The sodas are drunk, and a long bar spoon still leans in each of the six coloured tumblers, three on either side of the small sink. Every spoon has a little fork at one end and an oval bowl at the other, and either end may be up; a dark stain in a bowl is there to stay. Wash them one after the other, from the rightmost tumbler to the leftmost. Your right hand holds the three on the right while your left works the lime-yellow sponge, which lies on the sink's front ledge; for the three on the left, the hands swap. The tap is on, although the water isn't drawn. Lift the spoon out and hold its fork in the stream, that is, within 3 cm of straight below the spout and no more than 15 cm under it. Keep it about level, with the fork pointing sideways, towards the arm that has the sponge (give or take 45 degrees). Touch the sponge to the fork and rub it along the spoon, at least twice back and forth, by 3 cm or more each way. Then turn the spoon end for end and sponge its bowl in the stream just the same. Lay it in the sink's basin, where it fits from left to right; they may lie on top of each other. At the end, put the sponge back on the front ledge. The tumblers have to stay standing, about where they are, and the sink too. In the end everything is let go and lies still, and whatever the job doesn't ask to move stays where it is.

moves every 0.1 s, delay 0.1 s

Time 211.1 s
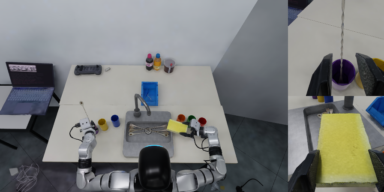C557 R554737346409534526528501596057e587717288 L415736360459546579589501545031e432721275

hold
hold
hold
hold
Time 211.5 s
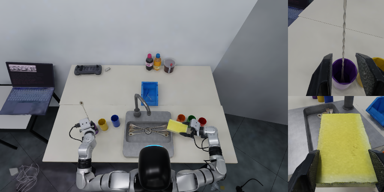C557 R554737346409534526528501596057e587717288 L415736360459546579589502545031e432721275

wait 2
L498503506500501500500
L495506512500502500500
L491511519
L489515523
L490514520
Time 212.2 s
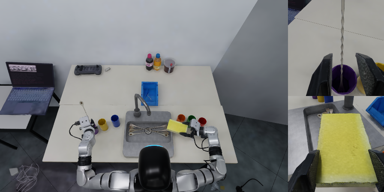C557 R554737346409534526528501596057e587717288 L413738366461545580590501543031e432721279

L492514514
L496511508
L498507506
L500504504500501500468
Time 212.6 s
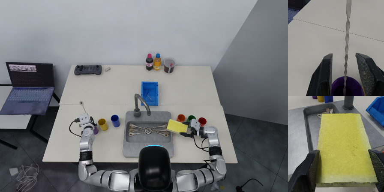C557 R554737346409534526528501596057e587717288 L411742369461546579590502544031e433721283

L501502503501501500468
L501500502501501500483
hold
hold
